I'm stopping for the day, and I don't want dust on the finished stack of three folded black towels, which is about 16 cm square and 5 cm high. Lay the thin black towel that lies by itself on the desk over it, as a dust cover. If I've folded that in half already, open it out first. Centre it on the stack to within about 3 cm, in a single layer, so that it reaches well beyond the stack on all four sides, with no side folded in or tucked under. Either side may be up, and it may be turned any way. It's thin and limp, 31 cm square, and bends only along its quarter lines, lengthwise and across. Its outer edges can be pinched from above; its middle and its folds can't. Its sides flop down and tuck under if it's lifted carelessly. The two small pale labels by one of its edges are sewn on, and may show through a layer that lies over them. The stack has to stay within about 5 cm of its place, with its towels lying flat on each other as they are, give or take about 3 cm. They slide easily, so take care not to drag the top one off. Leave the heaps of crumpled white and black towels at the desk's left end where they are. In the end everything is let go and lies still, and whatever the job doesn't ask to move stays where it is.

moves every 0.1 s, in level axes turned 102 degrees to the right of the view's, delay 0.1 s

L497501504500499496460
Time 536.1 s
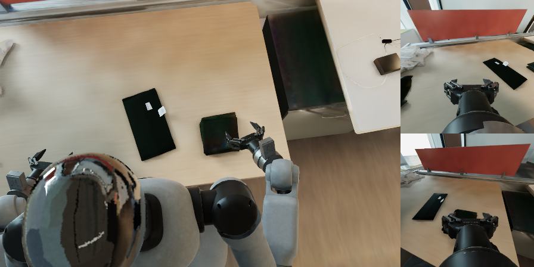C545 R494645459437561452441503581103e632602503 L549647299422562495492498600102e687593347

L494502508501499492460
L487500516502499489460e499467424
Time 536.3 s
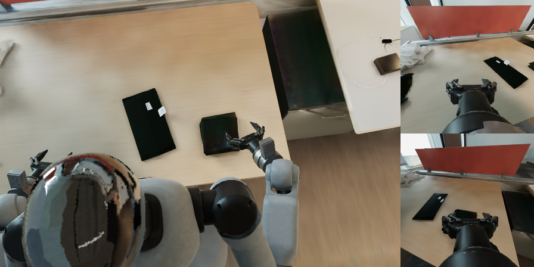C545 R494645459437561452441503581102e632602503 L549649300426567494490498600073e687592341

L484501519502498486463e489428374
L484510532503498479475e451422346
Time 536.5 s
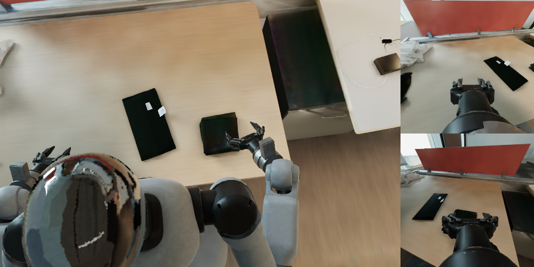C545 R494645459437561452441503581102e632602503 L545647302430571493487497599050e685584323

L480513540504498475487e405437346
L474516550504496473500e352436350
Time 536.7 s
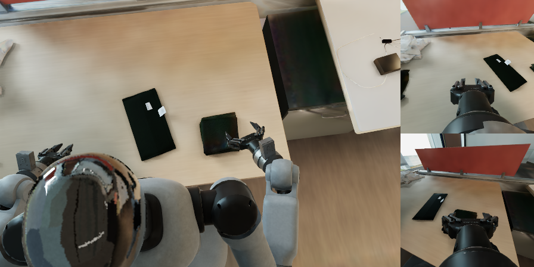C545 R494645459437561452441503581102e632602503 L541648307438578494484495599037e675573300

L469519557504495471500e291401368
L469522560502493472500e257381410
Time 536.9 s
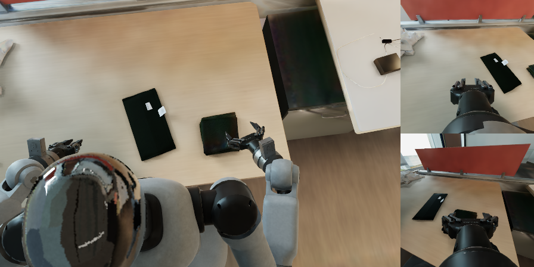C545 R494645459437561452441503581102e632602503 L533649318445583500484489598037e652563280

L472526552498489473500e256388462
L468527551495487479500e277420506
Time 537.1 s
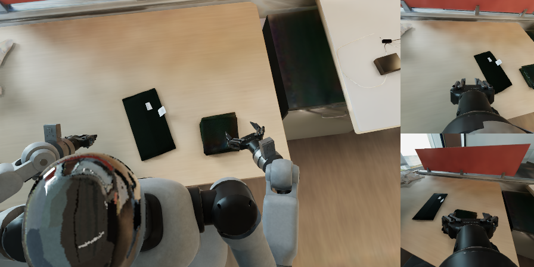C545 R494645459437561452441503581102e632602503 L528652327456590501479489597037e620548269

L459524557495487487500e310460534
L455521564496489496500e351497549
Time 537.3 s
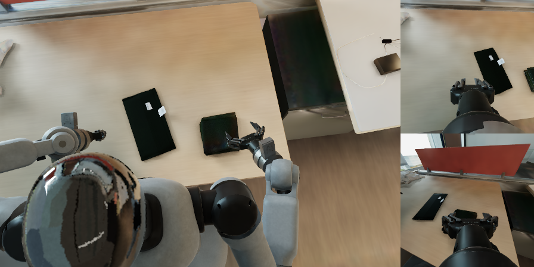C545 R494645459437561452441503581102e632602503 L521657336465594494468495595037e586539272

L455516560498492502500e400521548
L461515550498492503500
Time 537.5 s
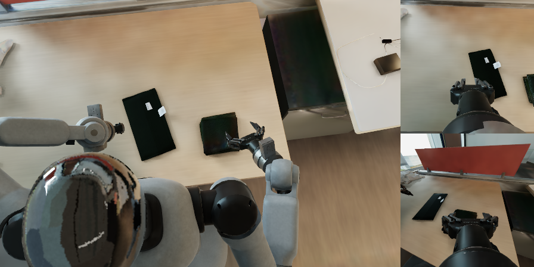C545 R494645459437561452441503581102e632602503 L513660349465593490463496593037e562541282

L459513546497492504500
L460516547498492503500
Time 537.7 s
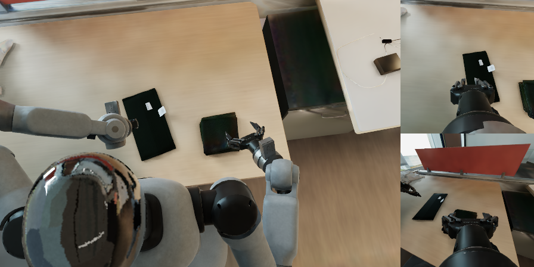C545 R494645459437561452441503581102e632602503 L505663358463592486458497591037e549546292

L460518546498492502500e457533550
L464521539499493500500e469534543
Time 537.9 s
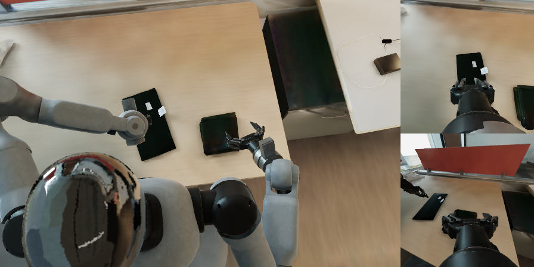C545 R494645459437561452441503581102e632602503 L498667368463591483454498589037e539552302

L467523535500494499500
L476519522500495498500
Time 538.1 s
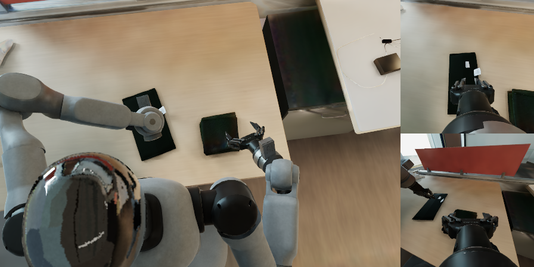C545 R494645459437561452441503581102e632602503 L492671375465592481450498587037e534557310

L483514515500496499500
L490507505
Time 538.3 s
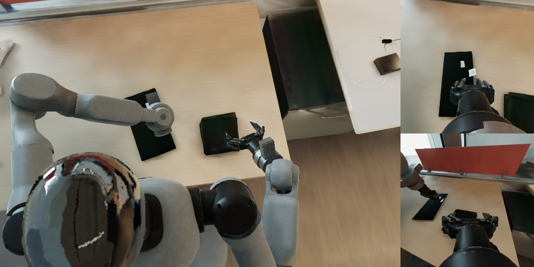C545 R494645459437561452441503581102e632602503 L488674379466592481448499586037e532560314

L497502502
hold
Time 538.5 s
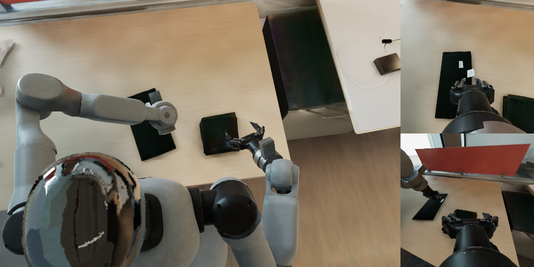C545 R494645459437561452441503581102e632602503 L487675379466592480448499585037e531561316

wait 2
L498506501
L497514502
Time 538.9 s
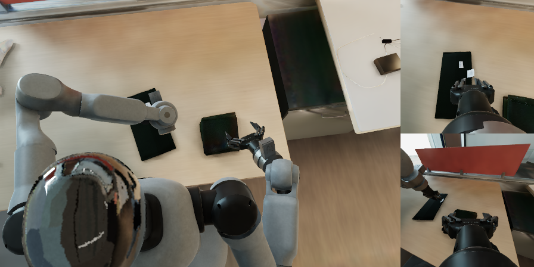C545 R494645459437561452441503581102e632602503 L487675379466592480447499585037e531562316

L498517501
L499517499
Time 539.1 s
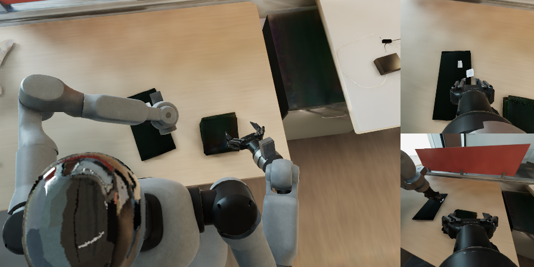C545 R494645459437561452441503581102e632602503 L487679380466592480447499585037e531564317

L499513499
L499510499
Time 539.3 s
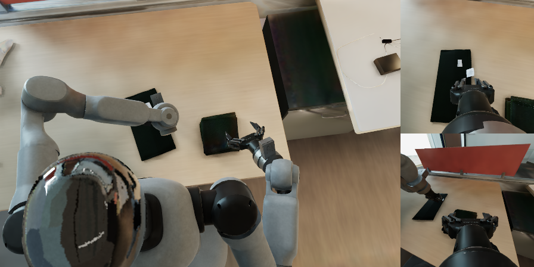C545 R494645459437561452441503581102e632602503 L487681380466592480447499585037e531566317

L499505499500500500464e502507498
L500502500500500500464e502505498
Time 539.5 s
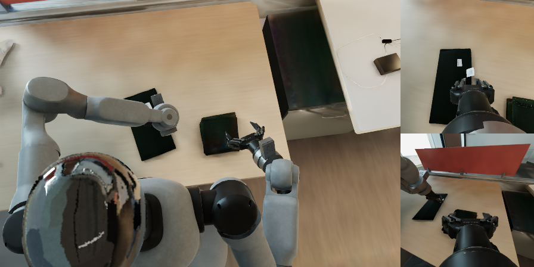C545 R494645459437561452441503581102e632602503 L487683380466592480447499585026e531567317

L500501500500500500475
L499500500500501500493
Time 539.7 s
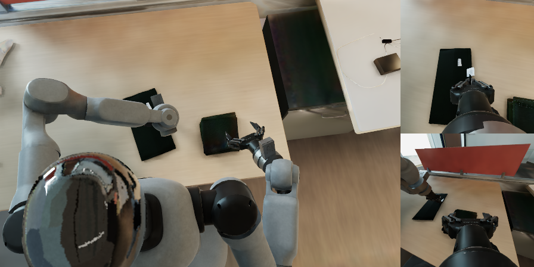C545 R494645459437561452441503581102e632602503 L487683380466592480447499585008e531567317

L499500500500500500493
L499500500500500500493
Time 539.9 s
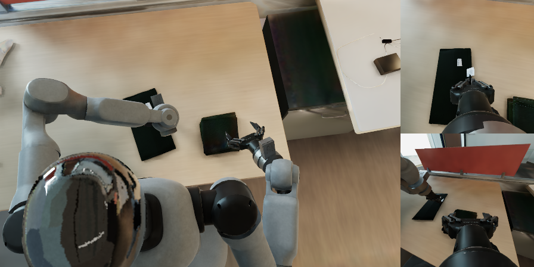C545 R494645459437561452441503581102e632602503 L487683380467592480447499585008e531567317

hold
hold
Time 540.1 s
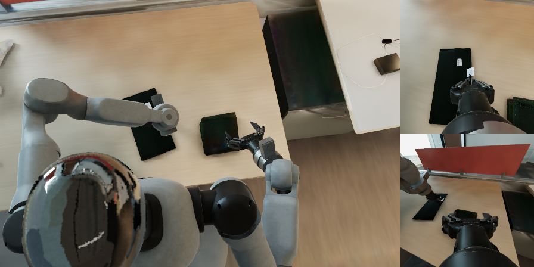C545 R494645459437561452441503581102e632602503 L487683380467592480447499585008e531567317

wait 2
L501491498
L503482496
L506472491
